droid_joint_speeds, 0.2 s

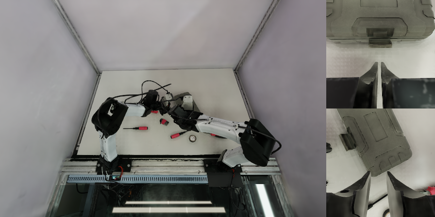R joints 53 86 51 -27 48 40, 281 -123 104, 80 -20 -57, -11 -98 19, 26. L joints -32 115 58 21 35 17, 348 -27 41, 25 -85 -46, -94 -32 7, 4. Camera -120 2 851, 51 2 -86, 0 -100 -3

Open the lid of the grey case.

[0.00, 0.00, 0.00, 0.00, 0.00, 0.00, 0.72, -0.01, -0.01, 0.02, -0.02, 0.00, 0.02, 0.95]
